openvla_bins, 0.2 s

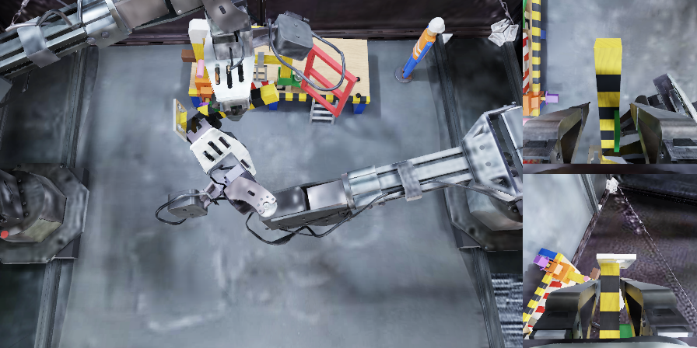R -105 -88 614, -57 -63 53, -35 -39 -85, 20. L -42 -111 593, 9 45 89, 10 89 -45, 41. Camera 787, 0 -31 -95

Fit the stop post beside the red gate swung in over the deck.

137 130 128 129 133 126 0 128 121 114 128 129 128 174
